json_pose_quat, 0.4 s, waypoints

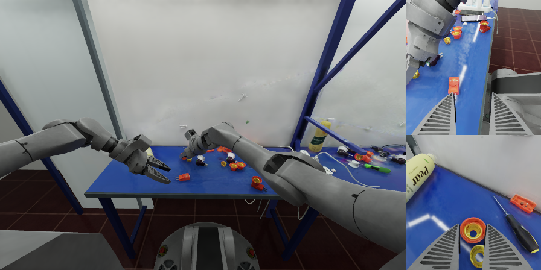R 464 140 25, 55 44 -71, 62 -79 -1, 45. L 233 184 95, 15 -69 -71, -98 -21 0, 65. Base. Camera -240 26 569, 87 1 -50, 2 -100 1
{"right": {"position": [0.464, 0.140, 0.025], "rotation": [0.130, -0.874, -0.300, -0.360], "gripper": 0.045}, "left": {"position": [0.233, 0.184, 0.095], "rotation": [0.239, 0.719, -0.581, 0.297], "gripper": 0.065}, "base": [0.000, 0.000, 0.000]}

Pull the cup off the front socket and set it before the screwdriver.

{"right": {"position": [0.464, 0.141, 0.023], "rotation": [0.128, -0.873, -0.302, -0.361], "gripper": 0.060}, "left": {"position": [0.234, 0.184, 0.096], "gripper": 0.066}}
